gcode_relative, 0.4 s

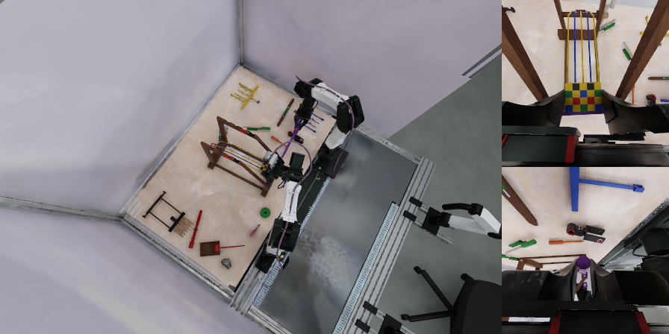R 216 -333 107, -9 30 -95, -99 -8 7, 24. L 240 -19 167, 88 2 -48, 4 -100 3, 72. Camera 128 300 1298, 15 -24 -96, -84 -54 1

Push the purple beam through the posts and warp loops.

T1 G91 G1 X0.0 Y0.0 Z0.0 A0.0 B0.0 C0.0 S0.0
T2 G91 G1 X-0.2 Y1.5 Z-1.2 A0.0 B0.0 C0.0 S31.1
